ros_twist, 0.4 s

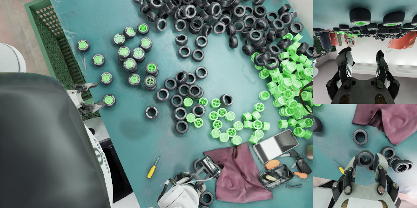R 307 -172 64, 34 9 -94, 26 -97 1, 51. L 137 237 102, 92 -8 -38, 9 100 0, 67. Camera 227 -46 1029, 8 18 -98, 91 -43 0

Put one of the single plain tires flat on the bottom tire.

right_twist: {linear: {x: -0.061, y: 0.023, z: -0.013}, angular: {x: -0.01, y: 0.01, z: 0.32}}
right_gripper: {position: 0.011}
left_twist: {linear: {x: 0.000, y: 0.000, z: 0.000}, angular: {x: 0.00, y: 0.00, z: 0.00}}
left_gripper: {position: 0.067}
